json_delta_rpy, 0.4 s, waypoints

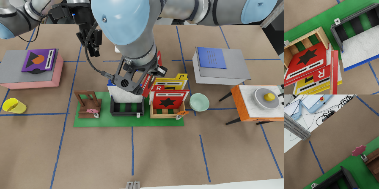R 450 -152 358, 61 13 -78, -42 -78 -46, 28. L 582 70 404, -29 24 -93, -52 -85 -5, 6. Camera 853 14 801, -42 6 -91, 5 100 4

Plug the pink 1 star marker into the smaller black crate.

{"right": {"position": {"x": 116.5, "y": -53.4, "z": -108.0}, "rotation": {"roll": 6.5, "pitch": 27.2, "yaw": -27.7}, "grip": 0.32}, "left": {"position": {"x": 23.8, "y": 101.4, "z": -49.9}, "rotation": {"roll": -8.6, "pitch": -10.6, "yaw": -37.0}, "grip": 0.00}}
